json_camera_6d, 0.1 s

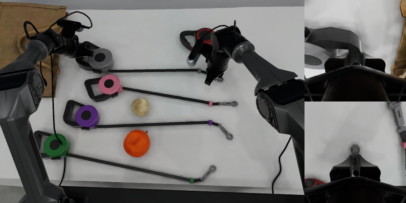R 213 -91 942, 6 37 93, -52 81 -28, 8. L -255 -182 999, 20 -6 98, -95 -25 18, 22. Camera 864, -7 -38 -92
{"right": {"position": [0.213, -0.091, 0.942], "rotation": [0.855, 0.460, -0.240, -0.515, 0.809, -0.283], "gripper": 0.008}, "left": {"position": [-0.255, -0.182, 0.999], "rotation": [-0.234, 0.967, 0.106, -0.951, -0.250, 0.183], "gripper": 0.022}}

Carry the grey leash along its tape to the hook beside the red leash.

{"right": {"position": [0.223, -0.106, 0.912], "rotation": [0.869, 0.438, -0.231, -0.491, 0.822, -0.289], "gripper": 0.000}, "left": {"position": [-0.231, -0.201, 0.963], "rotation": [-0.171, 0.975, 0.142, -0.967, -0.193, 0.165], "gripper": 0.000}}
